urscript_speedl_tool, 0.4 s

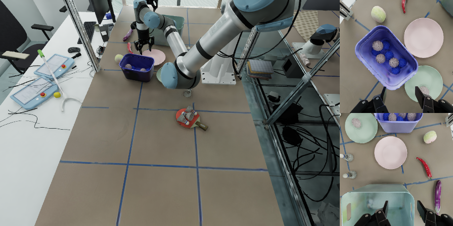R -154 672 1469, 0 100 1, -98 0 22, 70. L -160 741 1044, 0 100 -1, 83 0 56, 69. Camera 988, 1 82 58, 100 -1 0

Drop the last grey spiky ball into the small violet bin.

speedl(in_tool([0.000, 0.000, 0.000, 0.00, 0.00, 0.00]), a=5) # right
rq_move(51) # right
speedl(in_tool([-0.179, 0.220, 0.234, 0.00, -0.01, 0.00]), a=5) # left
rq_move(51) # left
